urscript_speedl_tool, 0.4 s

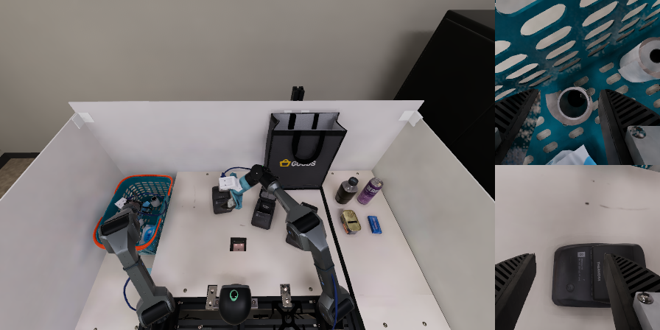R -109 804 484, -66 75 -4, -19 -12 98, 61. L -575 1003 477, -39 90 21, 54 3 84, 52. Camera 1063, 0 76 64, 100 0 0

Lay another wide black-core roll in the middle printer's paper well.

speedl(in_tool([-0.001, -0.005, 0.001, 0.02, -0.01, 0.01]), a=5) # right
rq_move(93) # right
speedl(in_tool([0.001, -0.001, 0.000, 0.00, -0.01, 0.01]), a=5) # left
rq_move(255) # left
